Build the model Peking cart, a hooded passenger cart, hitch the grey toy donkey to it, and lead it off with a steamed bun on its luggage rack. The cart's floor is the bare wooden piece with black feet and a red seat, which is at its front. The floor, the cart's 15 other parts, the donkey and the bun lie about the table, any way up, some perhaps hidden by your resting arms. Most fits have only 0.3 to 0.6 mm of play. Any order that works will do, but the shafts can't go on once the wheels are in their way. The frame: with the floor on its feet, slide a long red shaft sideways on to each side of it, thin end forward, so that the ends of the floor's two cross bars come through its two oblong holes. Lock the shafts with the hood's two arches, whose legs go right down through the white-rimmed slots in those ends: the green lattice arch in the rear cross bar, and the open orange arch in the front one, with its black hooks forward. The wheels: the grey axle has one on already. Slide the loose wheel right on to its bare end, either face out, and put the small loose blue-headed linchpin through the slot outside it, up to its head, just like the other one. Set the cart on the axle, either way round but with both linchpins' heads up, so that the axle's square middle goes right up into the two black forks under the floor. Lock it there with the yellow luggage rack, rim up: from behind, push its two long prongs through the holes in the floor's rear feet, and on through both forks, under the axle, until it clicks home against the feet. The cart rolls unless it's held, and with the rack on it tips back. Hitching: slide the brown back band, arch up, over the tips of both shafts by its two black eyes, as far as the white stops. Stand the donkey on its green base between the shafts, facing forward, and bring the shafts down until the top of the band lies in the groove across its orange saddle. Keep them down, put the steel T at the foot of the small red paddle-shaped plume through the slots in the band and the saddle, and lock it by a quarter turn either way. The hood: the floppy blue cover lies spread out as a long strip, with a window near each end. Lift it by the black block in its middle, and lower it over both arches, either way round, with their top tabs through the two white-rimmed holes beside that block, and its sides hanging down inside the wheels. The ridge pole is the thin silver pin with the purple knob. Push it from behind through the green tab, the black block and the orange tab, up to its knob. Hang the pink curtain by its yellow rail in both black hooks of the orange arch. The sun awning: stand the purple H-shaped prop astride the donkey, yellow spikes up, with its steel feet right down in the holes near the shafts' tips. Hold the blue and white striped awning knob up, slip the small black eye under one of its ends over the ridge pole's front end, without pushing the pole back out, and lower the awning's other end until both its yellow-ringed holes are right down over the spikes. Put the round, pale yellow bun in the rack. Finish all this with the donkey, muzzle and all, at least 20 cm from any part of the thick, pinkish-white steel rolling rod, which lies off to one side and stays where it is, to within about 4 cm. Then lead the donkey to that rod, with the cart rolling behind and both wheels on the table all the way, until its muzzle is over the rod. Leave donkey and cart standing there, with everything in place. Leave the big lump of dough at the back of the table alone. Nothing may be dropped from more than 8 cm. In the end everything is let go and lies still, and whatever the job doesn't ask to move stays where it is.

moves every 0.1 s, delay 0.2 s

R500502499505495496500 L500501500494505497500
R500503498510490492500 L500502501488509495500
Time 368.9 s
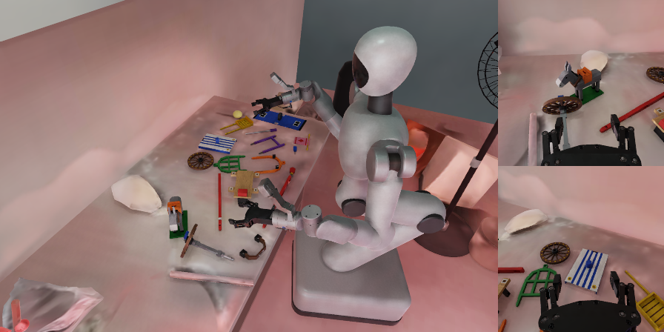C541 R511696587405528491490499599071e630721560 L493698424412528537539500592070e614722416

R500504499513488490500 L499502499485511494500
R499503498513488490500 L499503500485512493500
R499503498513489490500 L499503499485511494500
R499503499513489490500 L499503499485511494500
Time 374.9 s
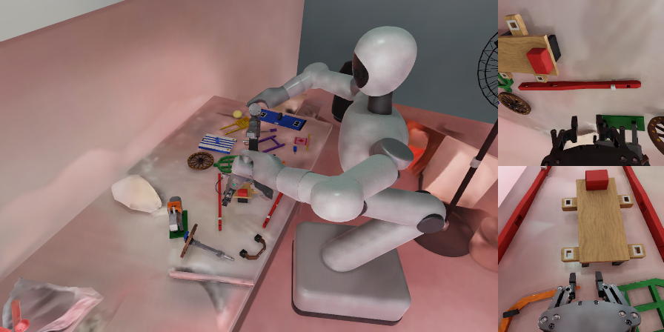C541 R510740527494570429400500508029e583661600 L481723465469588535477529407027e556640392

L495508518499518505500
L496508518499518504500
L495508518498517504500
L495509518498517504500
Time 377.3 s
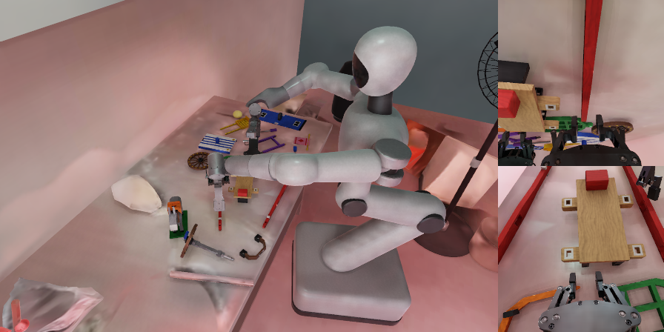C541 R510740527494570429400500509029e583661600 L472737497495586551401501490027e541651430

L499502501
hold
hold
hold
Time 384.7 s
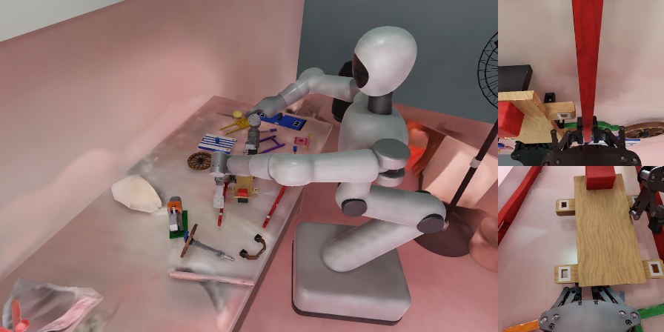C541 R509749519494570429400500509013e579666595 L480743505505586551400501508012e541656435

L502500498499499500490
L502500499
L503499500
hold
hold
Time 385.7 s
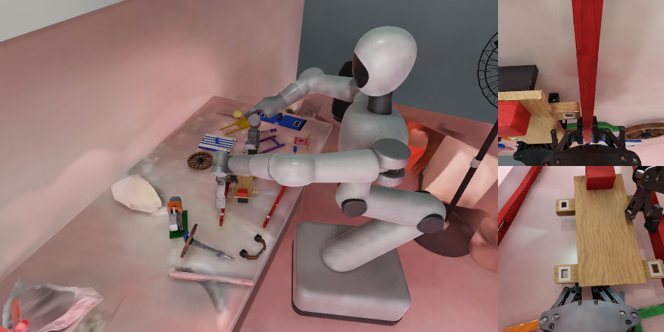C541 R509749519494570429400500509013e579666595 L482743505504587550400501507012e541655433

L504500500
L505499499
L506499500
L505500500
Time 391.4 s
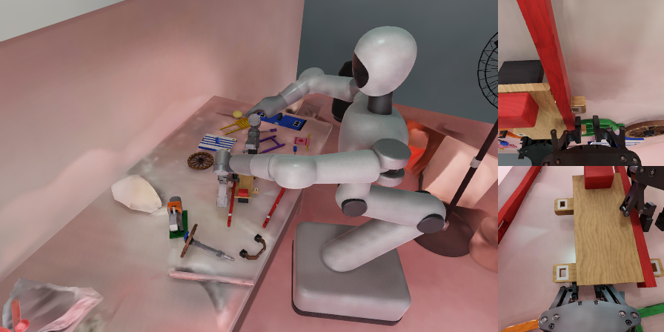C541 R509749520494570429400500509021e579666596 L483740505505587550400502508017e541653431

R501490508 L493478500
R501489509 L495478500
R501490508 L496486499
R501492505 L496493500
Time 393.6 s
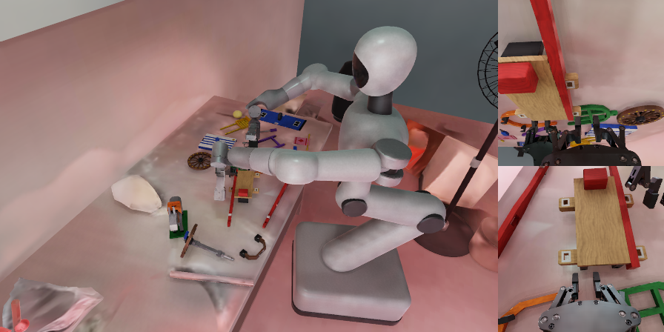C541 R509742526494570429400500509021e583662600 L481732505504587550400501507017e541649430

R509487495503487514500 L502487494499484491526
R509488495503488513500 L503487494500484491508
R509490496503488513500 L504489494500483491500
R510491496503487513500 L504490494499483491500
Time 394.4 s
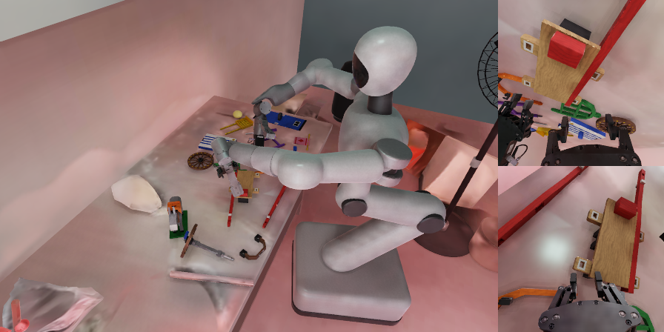C541 R516734522491574433411464473026e588657604 L484724500504587550411526461055e542646423

R510494495503487512500e508502504 L505495494499484490500
R510495495503487512500e507503504 L505495495500484491500
R510496494503487512500 L505496495500484490500
R510496494503487512500 L505497494500484490500e502492494
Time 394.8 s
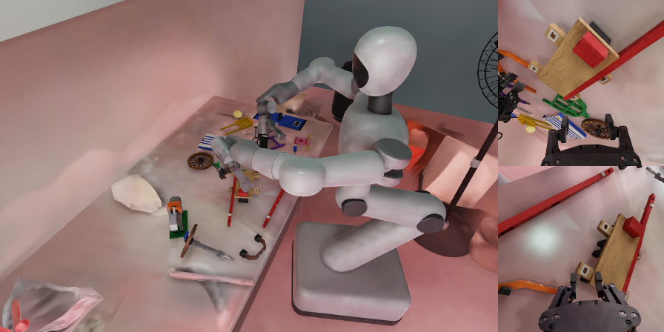C541 R519732521489576436426451454026e590656606 L486721498503587550428536441055e542646419

R509495495504487512500 L504497494499483491500e502486495
R509495495504486512500 L501498488497483492500
R509496494504486512500 L503498491498484491500
R509497495504486512500 L502499491498484491500
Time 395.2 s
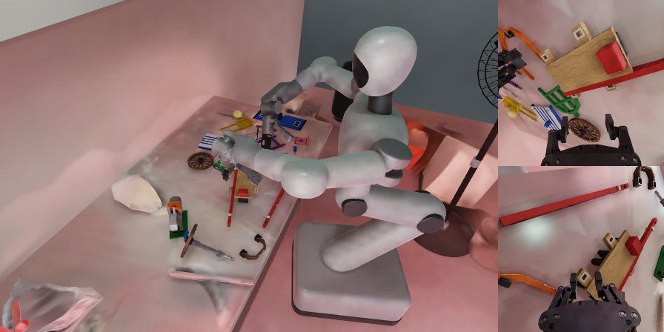C541 R523730519488578438446443438026e592656607 L488719496504586550451546426055e543644416

R510497495503486512500 L502498492498484491500
R510497495503486512500 L502499491498483491500e504481498
R510498494504487511500 L503500490498483491500e504483498
R510498494504486511500 L503500489498484491500
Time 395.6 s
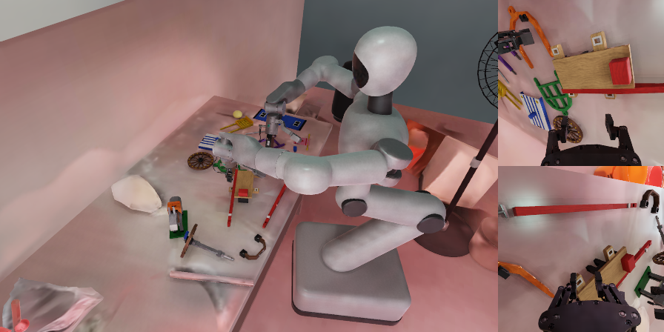C541 R527729517487579440471439426026e594655607 L490718494504586551478550416055e544640415

R510499494504486511500 L503500491498484491500
R509499495504486511500 L502501491498483491500
R510499494504486511500e503506501 L503501492499483491500
R510500495505486511500e503507501 L503502491499484491500
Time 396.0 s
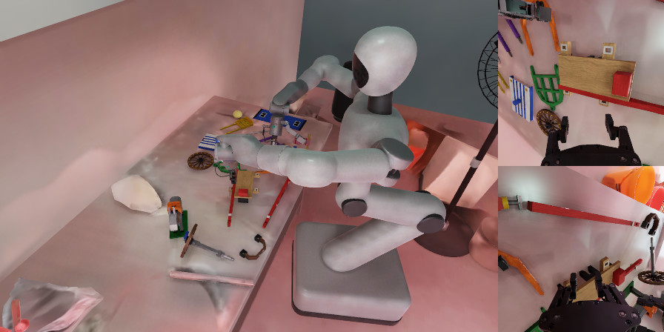C541 R530729515485581443496442419026e595655608 L491717491504586550506550413055e546635413

R511502494504485510500 L504502491498484491500
R511502494504485510500 L503502492498483491500
R511503494505486510500 L504502492499483490500e503504489
R512503494505486510500 L504503492499484490500e503506488
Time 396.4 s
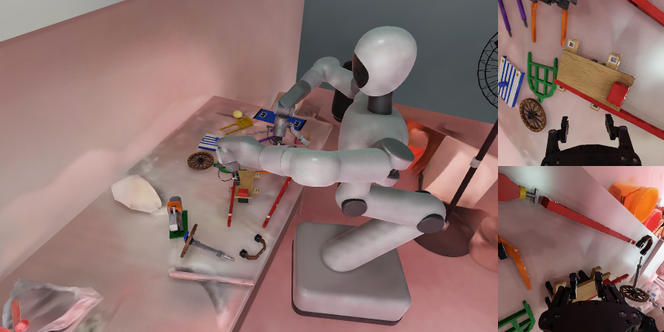C541 R533729513483582445523449417026e596656608 L493718489503587550533546418055e547634410

R512504494505485509500 L504503494500484490500
R512504494505485509500 L504503494499483491500
R511505494505485509500 L504504493499483491500
R512506494505485509500 L505504493499484490500
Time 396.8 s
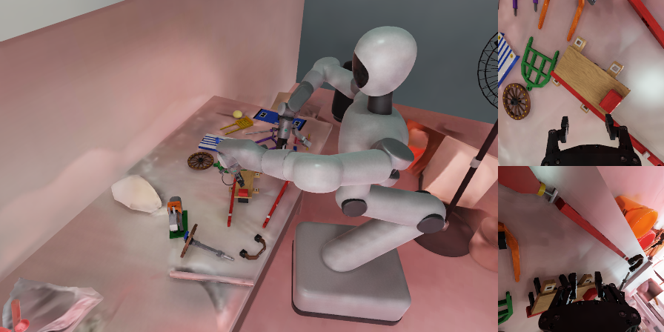C541 R537730511481584448547461420026e596656608 L494718486503587550558539429055e548634407

R513507494505485509500 L504505492499483490500
R514507494505485509500 L504506492499483490500
R513508494505485508500 L504506492499484490500
R513509494506484508500 L504506493499484491500e503508490
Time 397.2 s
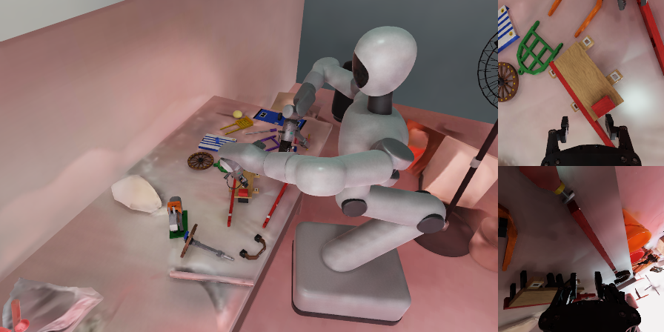C541 R540732509480585451568476430026e595657608 L496720484504587550579528445055e550635404

R513510495506484508500 L505508493499483491500e503509489
R513511495506485508500e497506498 L506508494500483490500
R508507497503491504500e499505499 L503505496500490494500
R508507495502492503500 L502505497499492495500
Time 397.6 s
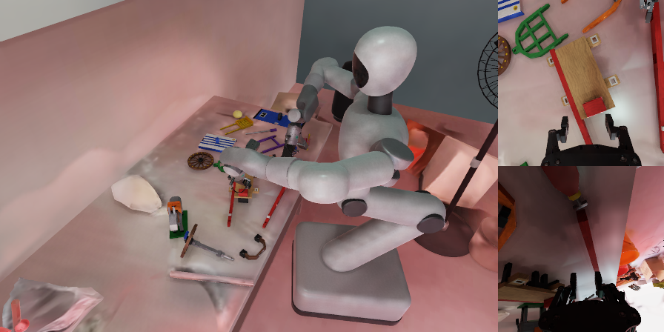C541 R544735508478586454584492446026e594658607 L497722481503587550593516466055e551636401

R506507497503492505500 L502506497499491494500
R509508496503492504500 L502506497500491495500
R506506498502494503500 L502505497500493497500
R504503499501497501500 L502505497500493496500
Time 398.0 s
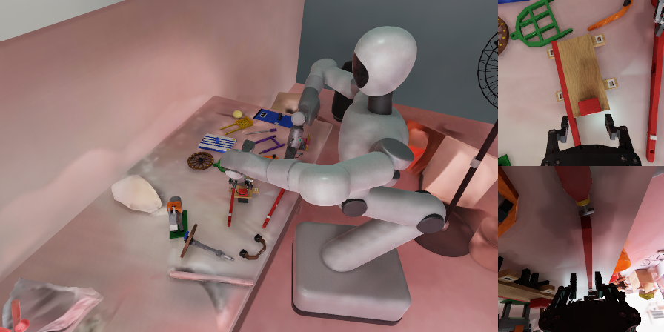C541 R546737506478586455589499455026e593659607 L498723480504587549597509478055e551637400

R502502500 L502506497500492495500
R502501500 L502507497499491495500
L502507497499492495500
L501504498500496497500e501507496
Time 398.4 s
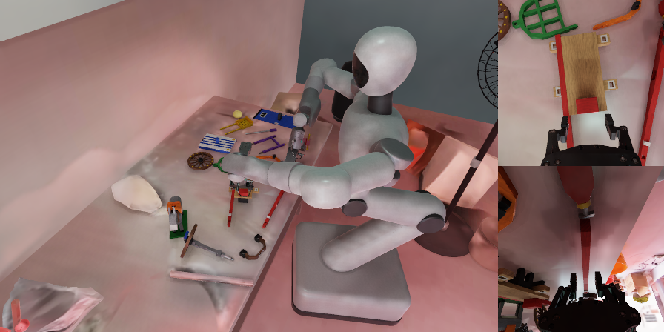C541 R547738506478586455590500457026e592659606 L499725479504587549599502489055e552638398

L500502498e501506496
hold
hold
hold
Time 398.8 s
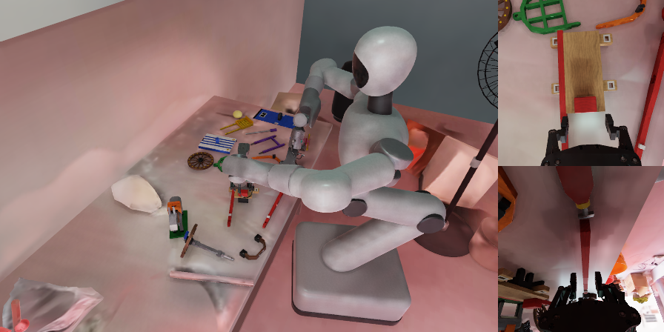C541 R547738506478587455590500457026e592659606 L499726479504587550600500492055e552640397

hold
R498509496
R497516492
R498513494
R498511495
R496511495
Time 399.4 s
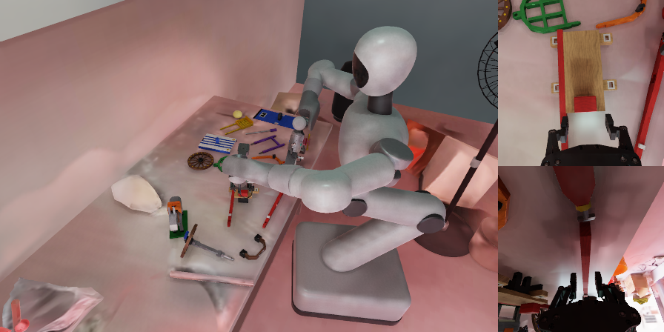C541 R547742504479587455590500457026e590661605 L499726479504587550600500492055e552640397

R498512495
R498510496
R499506498
R499505498
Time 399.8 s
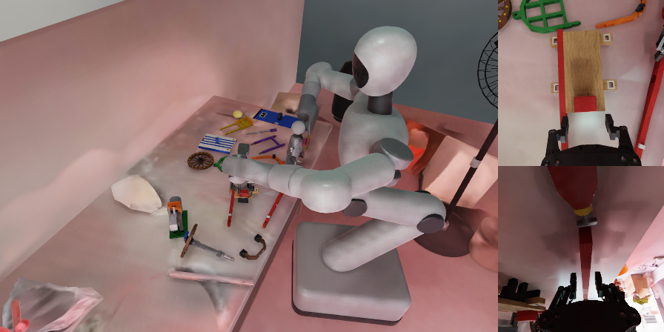C541 R545746502479587455590500457026e587663603 L499726479504587550600500492055e552640397

R498506497
R498505498
R498505498
R498506498
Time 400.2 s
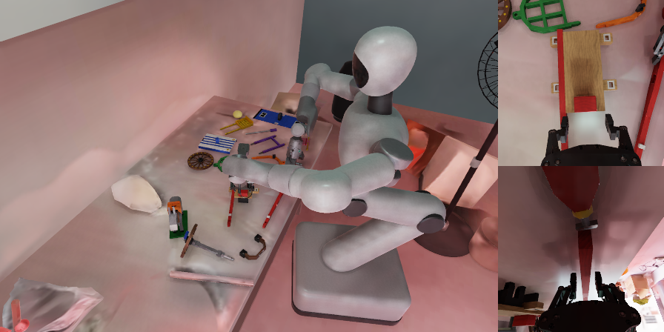C541 R545748501479587455590500457026e586664602 L499726479504587550600500492055e552640397

R499505498
R500502500
hold
R499501500500500500474
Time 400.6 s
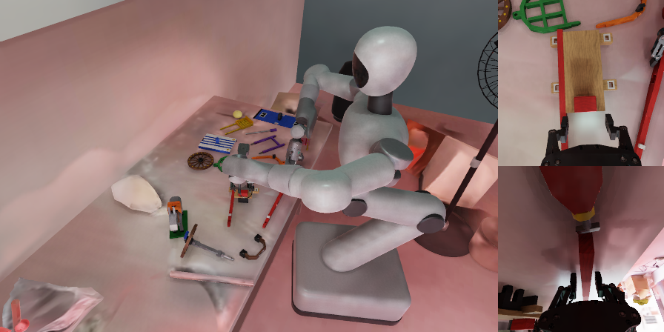C541 R545749500479587455590500457026e585665601 L499726479504587550600500492055e552640397

R499501500500500500474
R500501500500500500484
R500500501500500500489
R500500501500500500489
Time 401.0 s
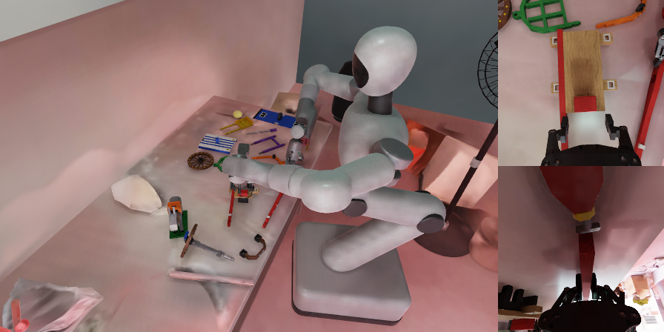C541 R545749500479587455590500457012e585665601 L499726479504587550600500492055e552640398

R500500501500500500489
hold
R500501500
R499500500
hold
L500508505
L500515509
L502513508
L501510507
L500510507
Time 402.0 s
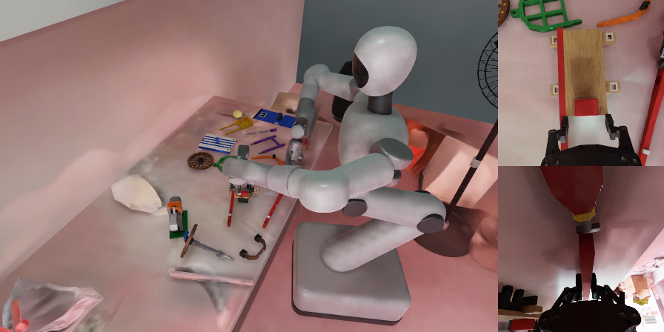C541 R545749500479587455590500457012e585665601 L499730481504587549600500492055e550642399

L502510508
L501508507
L501505505
L501504504
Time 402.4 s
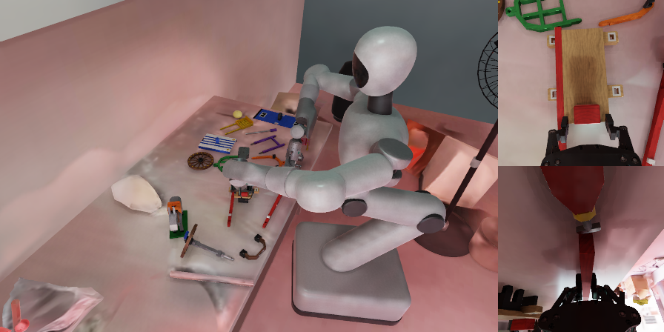C541 R545749500479587455590500457012e585665601 L499734483504587549600500492055e549644401

L501504504
L501504504
L500504504
L500504505
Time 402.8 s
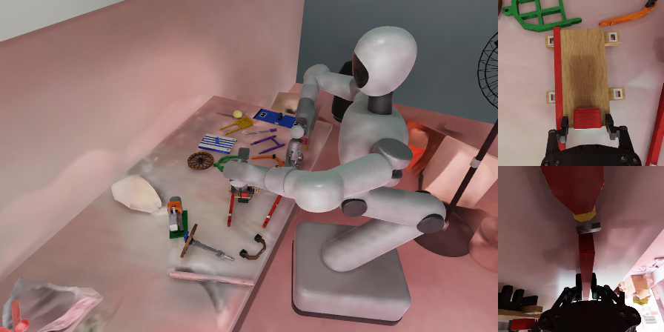C541 R545749500479587455590500457012e585665601 L499736484504587549600500492055e549645402

L501503504
L501501502
hold
L500500502500500500460
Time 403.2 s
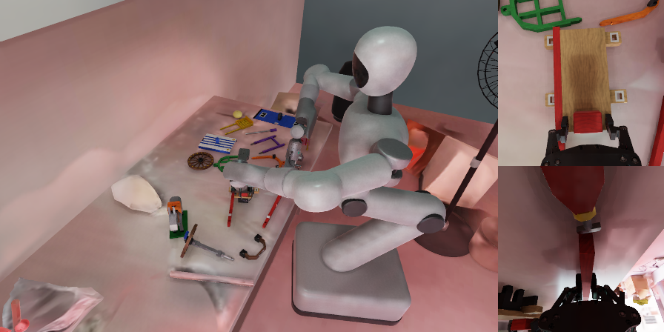C541 R545749500479587455590500457012e585665601 L499737484504587549600500492055e548645402

L500500502500500500460
L500500501500500500460
L500500501500500500461
L500500501500500500461
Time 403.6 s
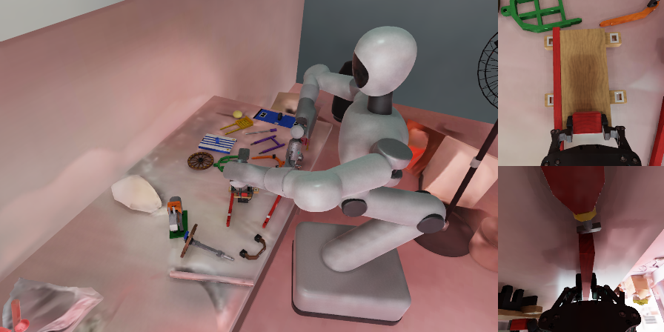C541 R545749500479587455590500457012e585664601 L499737485504587549600500492040e548645403

L500500501500500500461
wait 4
R499478505500499500490
R498456509500498500490
R492458518500496501490
R490472526500494501490
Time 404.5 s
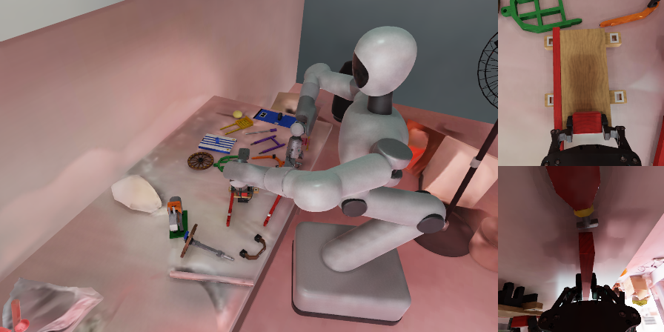C541 R545741502480587455591499458012e588661603 L499737485504587549600500492040e548645403

R489481531500495501490
R487488533500495501490
R487495535500494500490
R487498536500493500490
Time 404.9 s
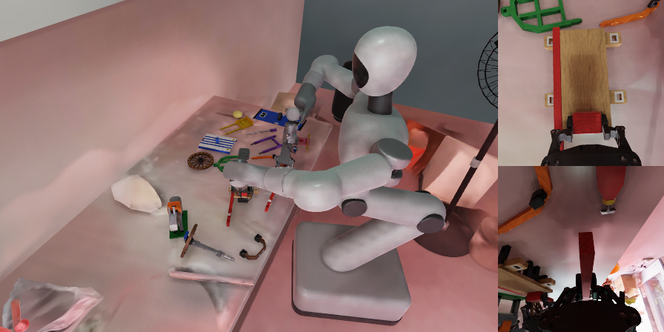C541 R541733513484587453594500467012e595653608 L499737485504587549600500492040e548645403

R491498522500496500490
R485499518500495500490
R478500519500490500490
R472500522501490500490
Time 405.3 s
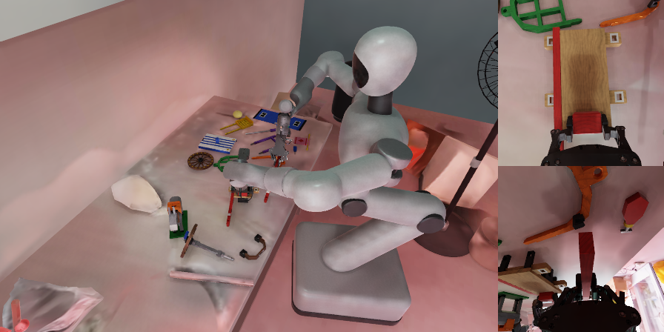C541 R537732523489587451597499476012e598650609 L499737485504587549600500492040e548645403

R475503501501492500490
R476505481500493500490
R481506472500492499490
R487508469500495500490
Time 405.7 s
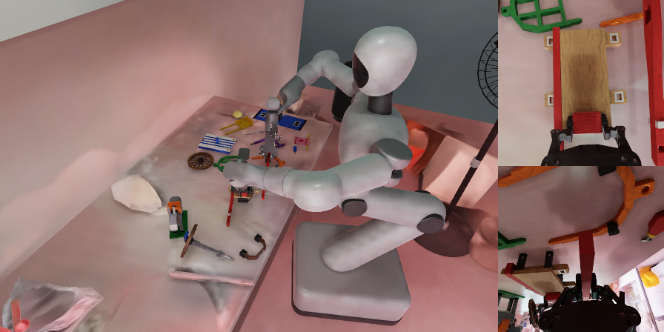C541 R526733525494587451599500488012e590649605 L499737485504587549600500492040e548645403

R494510466
R499511466e478501482
R500507477e484497486
R500508484
